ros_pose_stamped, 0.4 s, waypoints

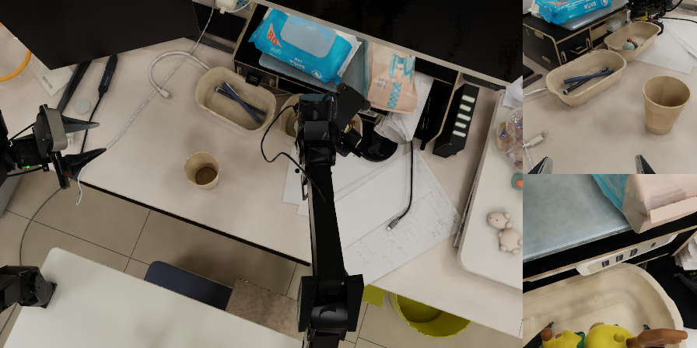R 551 -188 93, 64 -23 -74, -37 -93 -3, 53. L 326 248 194, 60 -73 -32, -77 -63 0, 52. Camera 174 -139 1044, 22 7 -97, 33 -94 0
right_pose: {position: {x: 0.5507, y: -0.1875, z: 0.0929}, orientation: {x: 0.914, y: -0.178, z: 0.359, w: 0.056}}
right_gripper: {position: 0.0527}
left_pose: {position: {x: 0.3259, y: 0.2476, z: 0.1944}, orientation: {x: 0.734, y: -0.346, z: 0.528, w: 0.252}}
left_gripper: {position: 0.0518}

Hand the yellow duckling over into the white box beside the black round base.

right_pose: {position: {x: 0.5566, y: -0.1909, z: 0.0496}, orientation: {x: 0.912, y: -0.176, z: 0.364, w: 0.065}}
right_gripper: {position: 0.0124}
left_gripper: {position: 0.0524}
